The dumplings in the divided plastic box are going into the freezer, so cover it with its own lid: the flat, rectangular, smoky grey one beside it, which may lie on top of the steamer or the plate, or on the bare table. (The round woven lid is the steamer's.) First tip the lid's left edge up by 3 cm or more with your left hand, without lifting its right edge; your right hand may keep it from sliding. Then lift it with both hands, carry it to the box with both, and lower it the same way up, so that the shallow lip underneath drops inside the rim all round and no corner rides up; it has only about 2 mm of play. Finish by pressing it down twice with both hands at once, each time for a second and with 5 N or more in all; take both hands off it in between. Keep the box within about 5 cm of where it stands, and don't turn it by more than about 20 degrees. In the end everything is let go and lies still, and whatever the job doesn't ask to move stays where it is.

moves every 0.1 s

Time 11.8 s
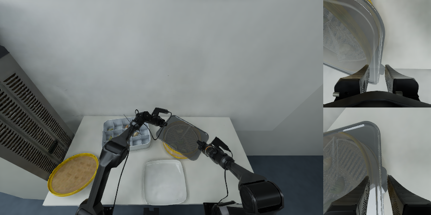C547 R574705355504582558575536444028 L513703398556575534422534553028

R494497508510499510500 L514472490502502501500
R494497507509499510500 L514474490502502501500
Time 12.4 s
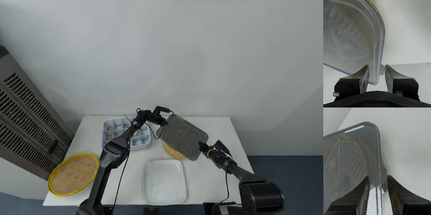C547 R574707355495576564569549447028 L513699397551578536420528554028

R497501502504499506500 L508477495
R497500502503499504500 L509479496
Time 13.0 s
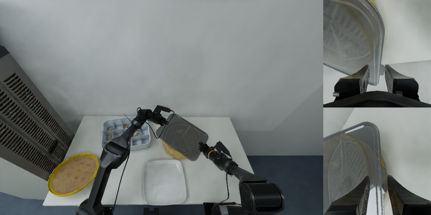C547 R573707355493574566567553448028 L513697397550579536420526554028

R497499502 L508485496
R497499502 L508487497
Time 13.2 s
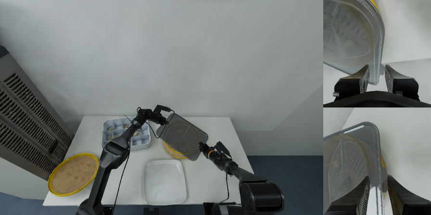C547 R573707355492574566567553448028 L514696397550578537420526555028

R497499502 L507490497
R498499502 L506494497
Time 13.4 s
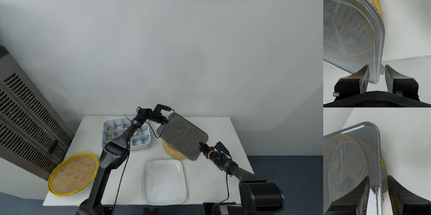C547 R573707355492574566567553448028 L514694397551577538420526555028

R498499502 L505498497
R497499502 L504500497
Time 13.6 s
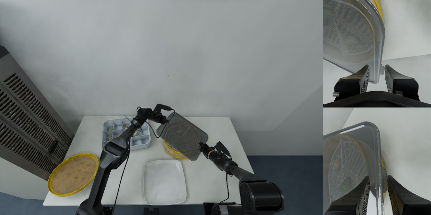C547 R573707355492574566567553448028 L514693397551577538420526555028

R497498502 L503501497
R498498502 L503502497
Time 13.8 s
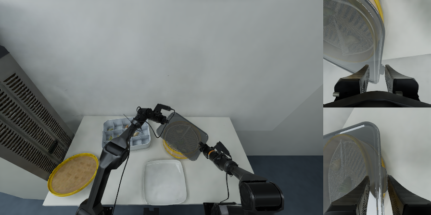C547 R573707355492574566567553448028 L514693397551577538421526555028

R498498502 L503502497
R497498502 L503503497
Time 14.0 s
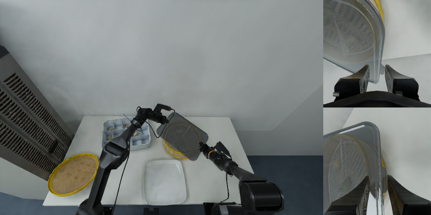C547 R573707355492574566567553448028 L514693397551577538421526555028

R497498502 L503503497
R492490506503497501500 L504506494497501499500
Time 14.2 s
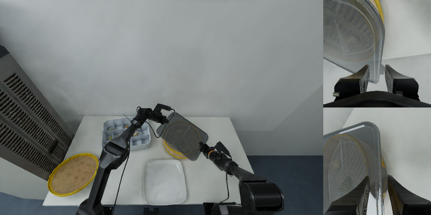C547 R573707355492574566567553448028 L514693397551577538421526555028

R487482511506495502500 L505508490495502499500
R485482511505494501500 L501507490495501499500
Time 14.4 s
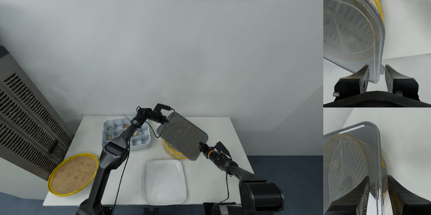C547 R573707355492575566566554448028 L514693397551577538421526555028

R484482510504494501500 L497506491496500499500
R484482510504494501500 L496507491496500499500
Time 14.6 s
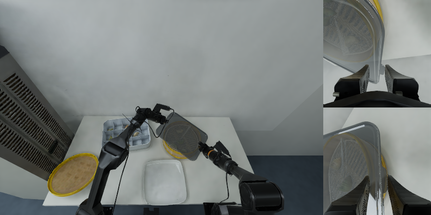C547 R572707355491575566567553448028 L513693396551577537420527554028

R484482510504495501500 L497506492497500499500
R486483510505495501500 L501506493497500499500
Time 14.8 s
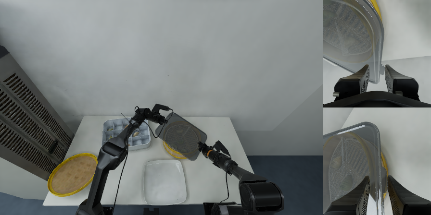C547 R572707355491575565568552449028 L511693396551578537420527553028

R488483510505496501500 L503506494
R489483510505496501500 L504506494
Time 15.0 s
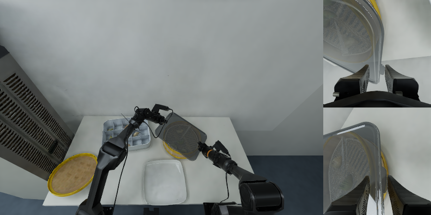C547 R572707355491575565568552449028 L511693396551578537420527553028

R489483510505496501500 L504506494
R489483510505496502500 L504506495
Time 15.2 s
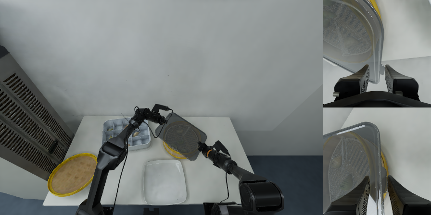C547 R572707355491576565569552449028 L511693396551578537420527553028

R489483510505496502500 L504505495
R489483510505496501500 L504505495
R489483510505496501500 L504505495
R489484510505496501500 L504505496
R489484510505496501500 L504505496
R490483510505496501500 L504505496
R490484510505496501500 L504505496
R490484510504496501500 L504505496
R490484510504496501500 L504505496
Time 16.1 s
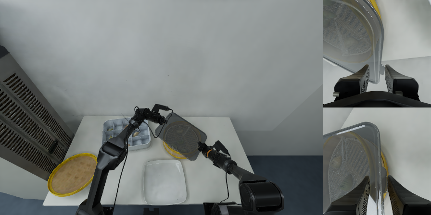C547 R572707355492576565569552449028 L511693396551578537420527553028

R490484510504496501500 L504505496
R490484510504496500500 L503505496
R490484510504496500500 L504504496
R490484510504496500500 L504505496
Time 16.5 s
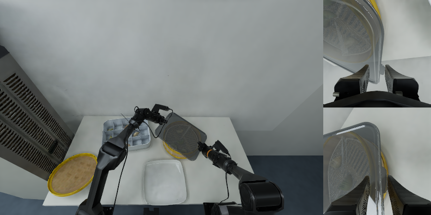C547 R572707355492576565569551449028 L511693396551578537420527553028

R490484511504496500500 L501504496498500498500
R490484512504496500500 L499504496
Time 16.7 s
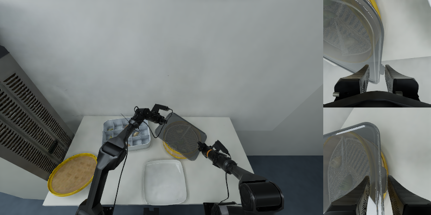C547 R571706355492576565569551449028 L511692395551578537420528552028

R490482513504497499500 L496504495498499498500
R491481515504497499500 L495504495498498499500
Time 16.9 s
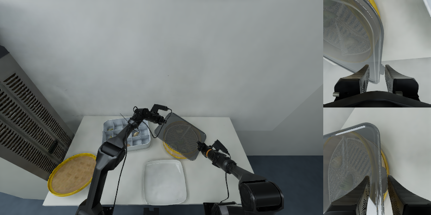C547 R571706356493575565570550450028 L510692395551577537419529551028

R491479517505497499500 L493504495
R490478518506497499500 L492503496498498499500
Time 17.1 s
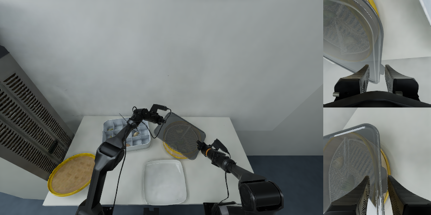C547 R571705357493575566571550450028 L508692395551577538418529550028

R486476519507496499500 L488504496498498499500
R483474521507495500500 L485505496498497499500
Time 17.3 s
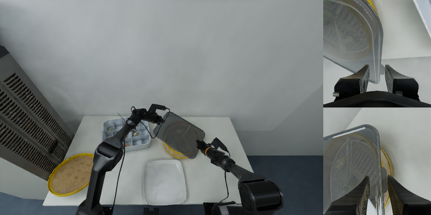C547 R570704358494574567573549452028 L506691395551577539418530548028

R472471523507492501500 L476505494497496498500
R463468525507490503500 L468505494497494498500
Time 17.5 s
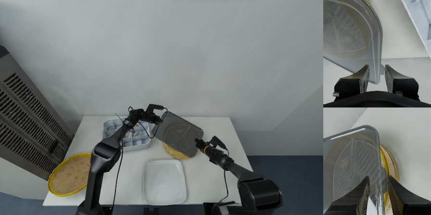C547 R567702361493573568575549455028 L502690394550576541416531546028

R454469525508489502500 L461505493497493498500
R463473520507492503500 L474506493498495499500
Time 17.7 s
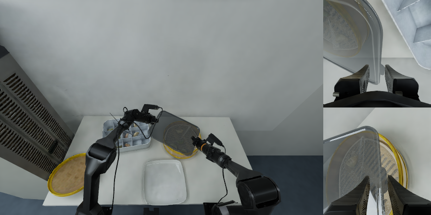C547 R562700363490572569577549459028 L495689394549576543415532541028

R475477514503493504500 L489508494
R471476515502492504500 L485508492497498499500
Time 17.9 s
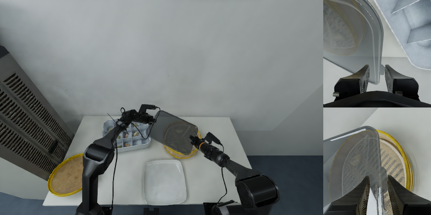C547 R560700364490572568578549460028 L493689393549575544414532539028

R461473518502489504500 L474508491496496498500
R451470521502486504500 L463507490496494497500
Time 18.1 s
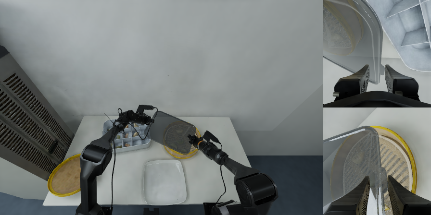C547 R556699365487575565579547462028 L488689392548575545413534536028

R446470522503485504500 L459506490497492497500
R446471522504486503500 L459507489497492497500
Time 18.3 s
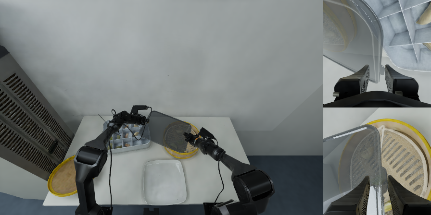C547 R549697368481576562582547467028 L480689392546574548412535530028

R447472521505487502500 L461508487497493497500
R448473520504488501500 L463509486496493497500
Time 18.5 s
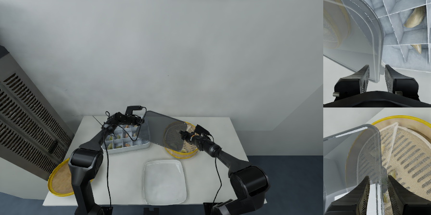C547 R543696370478576561584546472028 L472688391545574551410537525028

R448473519504488502500 L464509486496494497500
R446474518503488502500 L464509485496494497500
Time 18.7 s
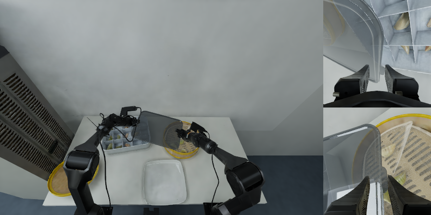C547 R537695373476577559586545477028 L465688389543573553410538520028

R444475517503488502500 L464508485496493496500
R444476515502488502500 L465509484496494496500
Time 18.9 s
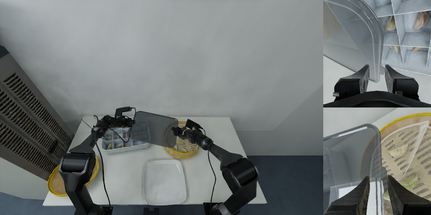C547 R531694376474578557588543482028 L458689388541572556409540515028

R443478514502488502500 L466509484496494496500
R441479513502488503500 L466509484496494497500
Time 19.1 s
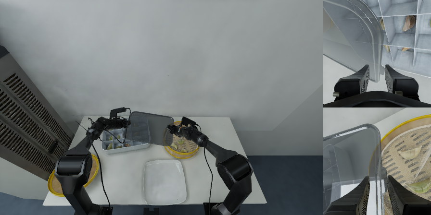C547 R524693378472579555590542486028 L451689386538572558409541509028

R440480512502487503500 L466509484497494497500
R438482510501487503500 L467509483497494497500
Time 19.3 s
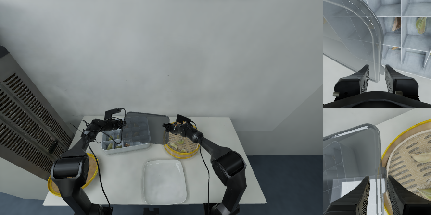C547 R518693381469579553591541491028 L444689385535571560409542504028

R437483509501487504500 L468509483497494497500
R437483507501487504500 L469509484496494497500
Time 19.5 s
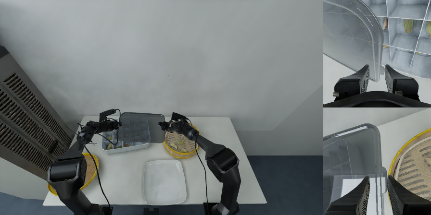C547 R511693384467580550592540496028 L437689383532571563409542498028

R436485505500487505500 L470510484496495498500
R435487503500487505500 L471511483496495498500
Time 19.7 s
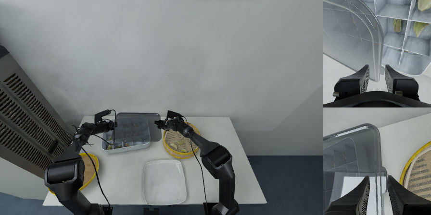C547 R504693387464580548592540501028 L430689382529571564410543493028

R436488500500487505500 L473512483496495498500
R449487495500490505500 L485511486497498497500
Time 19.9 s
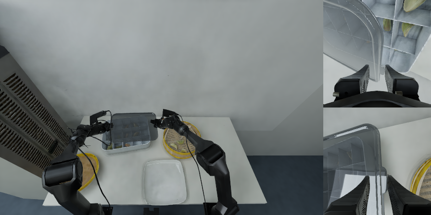C547 R498694390462580546592540506028 L424690380525571566410543488028

R453489493499490505500 L488512488497499498500
R456490493499491505500 L488513488497499498500
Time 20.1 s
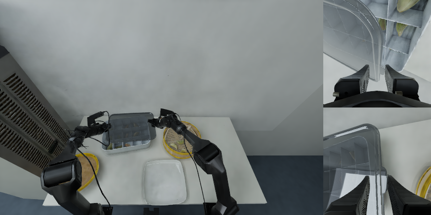C547 R494695391461580545591540508028 L421691380523571567411543486028

R455491493499491504500 L487513489497499498500
R458490491499491504500 L489513489497499498500
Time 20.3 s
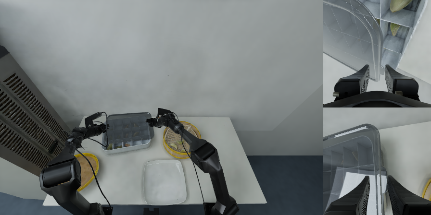C547 R491696392460581543591540511028 L418691379521571567411543483028

R466490490499493504500 L492512490497500499500
R472490488499494503500 L494512491
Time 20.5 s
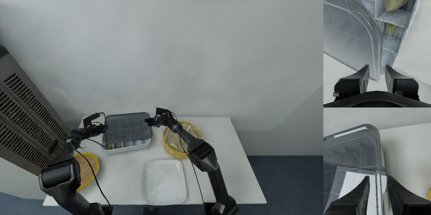C547 R489696393459581543591540512028 L416692378520571568412543482028

R476490488499495503500 L495512492497501499500
R478491489499495503500 L495512493498501500500
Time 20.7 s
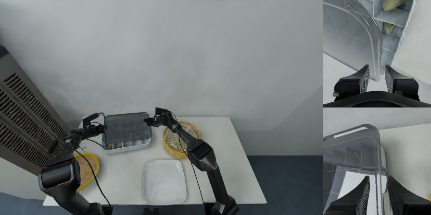C547 R488697394459581542591540513028 L415692378520571568411543481028

R481491489499495502500 L494513493497500500500
R482492490499496502500 L492513493
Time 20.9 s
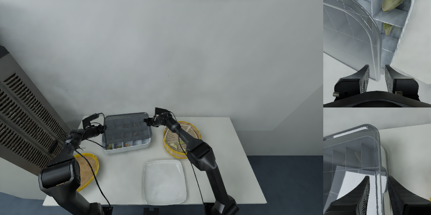C547 R487697394459581542591540514028 L415693378519571568411542481028

R483492490499496502500 L492512493497500500500
R483491489499496502500 L493512493
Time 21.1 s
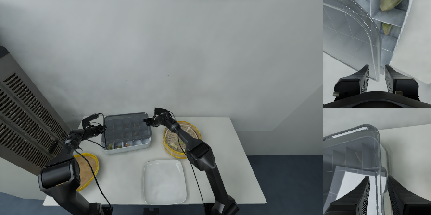C547 R486698394458581542591540514028 L414693378519571568411542481028

R485490488499496502500 L494512493
R486489488499497502500 L495511494
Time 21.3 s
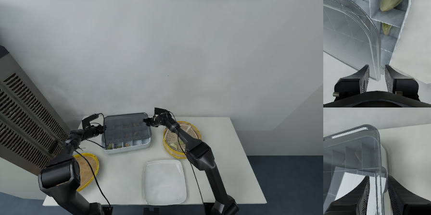C547 R486698394458581542591539514028 L414693378519571568411542481028

R486488488499497502500 L495511494
R486488488499497503500 L495511494
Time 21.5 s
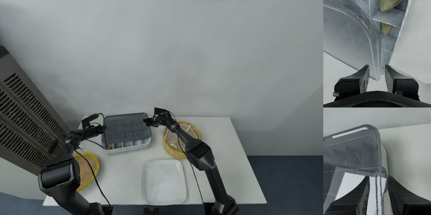C547 R486698394458581541591539514028 L414693378518571568411542480028

R487490489500497503500 L495511494
R489491492500498502500 L498510495
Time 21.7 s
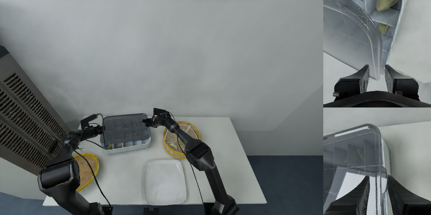C547 R485698392458581540590540515028 L412693377518571568411542479028

R493491495 L501509496
R495491497 L503507497
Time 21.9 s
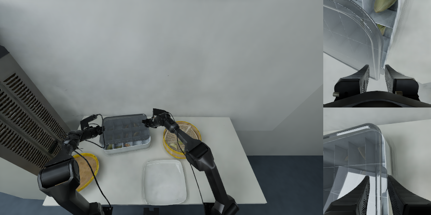C547 R484698392458582539591540515028 L412694377517571568411542479028

R496491499 L504505498
R496491500 L504504498
R496490500 L504504498
R499495500505500502500 L502511495502501500500
